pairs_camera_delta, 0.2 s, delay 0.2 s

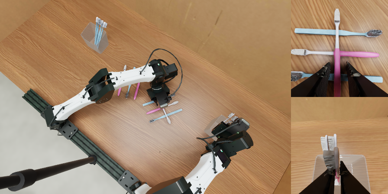R 371 128 812, 48 -37 79, 75 65 -16, 5. L 76 29 957, 17 72 67, -93 35 -14, 35. Camera 946, 1 -26 -97

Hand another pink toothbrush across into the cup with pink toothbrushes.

R: position x=+0 y=+0 z=+0 rotation rx=-0.1 ry=+0.0 rz=+0.1 grip=-5 | L: position x=+0 y=+4 z=-6 rotation rx=-0.1 ry=+0.7 rz=-1.2 grip=-1
